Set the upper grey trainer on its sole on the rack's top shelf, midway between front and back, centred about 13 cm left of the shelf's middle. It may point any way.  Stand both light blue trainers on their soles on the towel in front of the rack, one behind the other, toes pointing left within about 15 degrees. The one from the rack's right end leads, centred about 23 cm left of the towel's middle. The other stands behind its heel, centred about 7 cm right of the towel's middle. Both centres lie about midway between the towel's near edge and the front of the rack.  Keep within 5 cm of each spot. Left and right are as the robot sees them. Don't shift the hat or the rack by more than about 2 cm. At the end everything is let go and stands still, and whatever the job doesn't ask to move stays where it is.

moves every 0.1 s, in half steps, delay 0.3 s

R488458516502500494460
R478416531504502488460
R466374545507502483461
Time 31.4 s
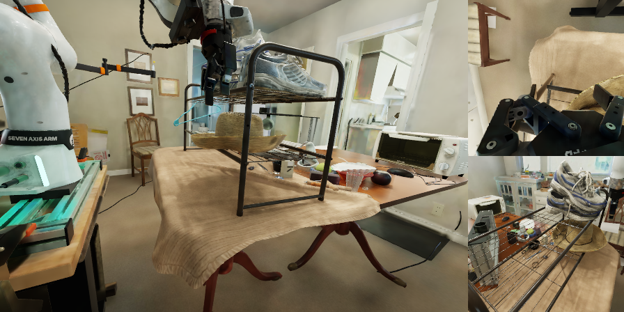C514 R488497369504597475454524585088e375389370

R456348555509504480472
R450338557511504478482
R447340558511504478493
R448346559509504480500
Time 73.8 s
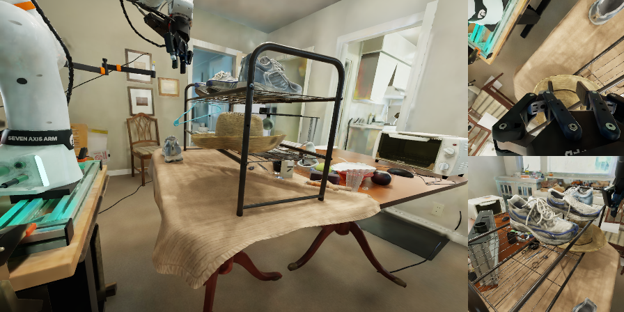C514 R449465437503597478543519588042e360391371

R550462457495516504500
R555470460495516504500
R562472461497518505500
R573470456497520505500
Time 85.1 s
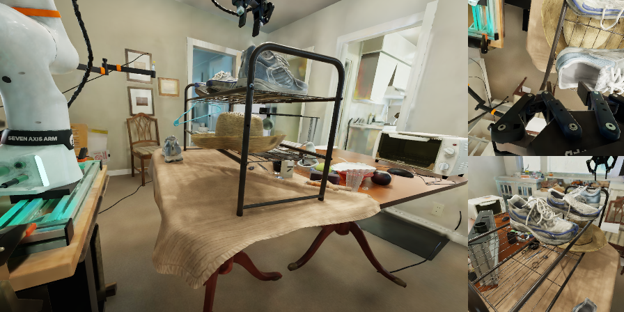C514 R506449390493597479581518556046e395390379

R501528496500498497500
R501558488500494497500
R500578486500492497500
R500582483500492500500
R500558483498494499500
R502546484
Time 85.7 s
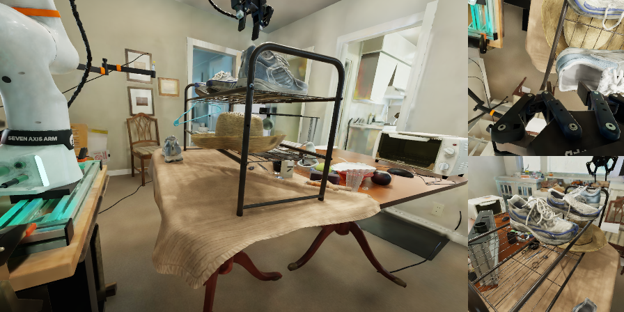C514 R506452389493597479580518557046e394390378

R503536485501496496500
R503534485499496494500
R504524488
R504520488
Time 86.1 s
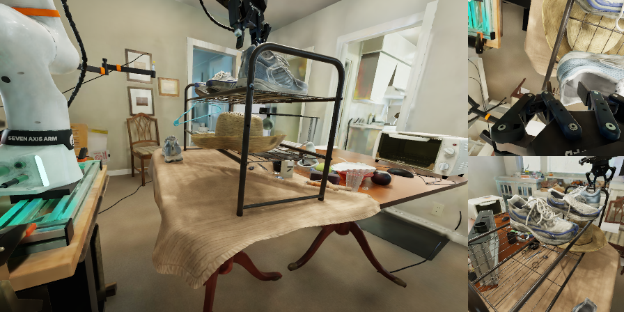C514 R505462388492597479579519558046e393390378

R505518489
R505518489
R506518487
R506518487
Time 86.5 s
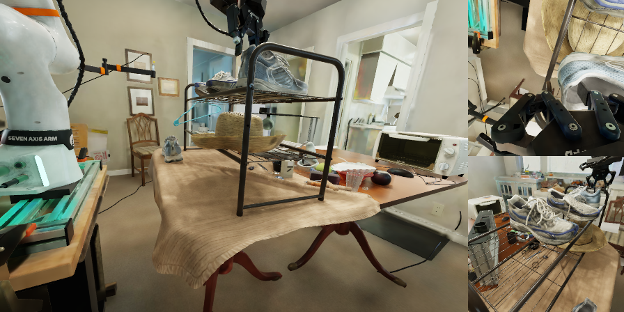C514 R504467387492597479579519559046e392390378

R508518489
R508514489
R509508491500498497460
R509504491500498497460
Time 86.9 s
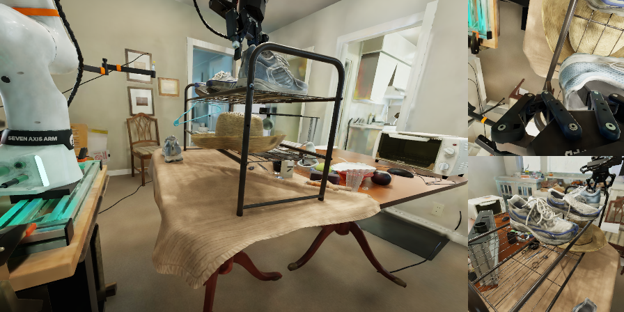C514 R504469386493598479579519559046e392390378

R510500493498498496460
R509500494498498496468
R509500494498498496479
R506500495500498497489
